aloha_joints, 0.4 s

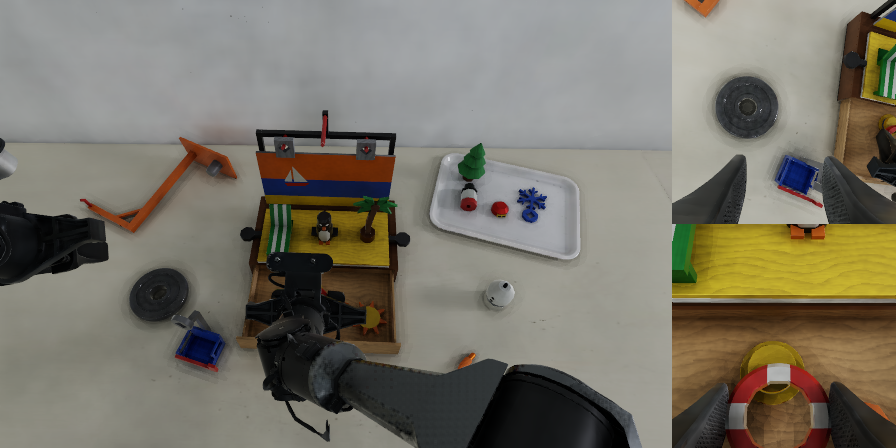R joints 56 128 -79 -64 37 107, 370 30 33, 65 -1 -76, -1 -100 1, 53. L joints 1 75 -61 -12 54 -4, 318 274 236, 44 -15 -88, 13 -96 23, 42. Camera 91 -20 628, 58 2 -81, 4 -100 0
[0.020, 1.314, -1.061, -0.207, 0.944, -0.063, 0.42, 0.978, 2.236, -1.375, -1.117, 0.653, 1.872, 0.53]

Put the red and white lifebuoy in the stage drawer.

[0.020, 1.314, -1.061, -0.207, 0.944, -0.063, 0.44, 0.984, 2.241, -1.388, -1.108, 0.663, 1.864, 0.49]
